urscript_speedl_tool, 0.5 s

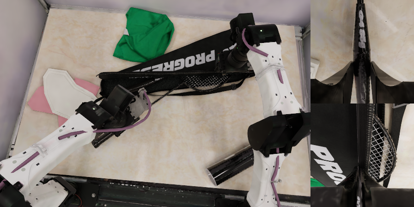R 240 693 313, 6 99 8, 5 8 -100, 1. L -119 729 109, 24 96 15, 60 -2 -80, 26. Camera 771, 0 97 25, 100 0 0

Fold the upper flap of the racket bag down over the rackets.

speedl(in_tool([0.001, 0.000, 0.000, 0.00, 0.01, 0.00]), a=5) # right
rq_move(255) # right
speedl(in_tool([0.072, -0.036, 0.020, -0.02, -0.01, 0.05]), a=5) # left
rq_move(255) # left
